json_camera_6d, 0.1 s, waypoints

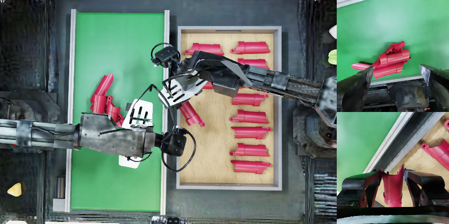R 33 -35 782, -13 29 95, 79 -54 28, 37. L -95 40 698, -16 -5 99, -23 97 1, 64. Camera 885, -3 -3 -100
{"right": {"position": [0.033, -0.035, 0.782], "rotation": [-0.594, -0.788, 0.160, 0.794, -0.542, 0.277], "gripper": 0.037}, "left": {"position": [-0.095, 0.040, 0.698], "rotation": [0.960, 0.225, 0.165, -0.230, 0.973, 0.010], "gripper": 0.064}}

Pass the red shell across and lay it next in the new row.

{"right": {"position": [0.046, -0.034, 0.784], "rotation": [-0.758, -0.638, 0.131, 0.650, -0.729, 0.213], "gripper": 0.001}, "left": {"position": [-0.116, 0.036, 0.700], "rotation": [0.989, -0.105, 0.099, 0.099, 0.993, 0.069], "gripper": 0.064}}
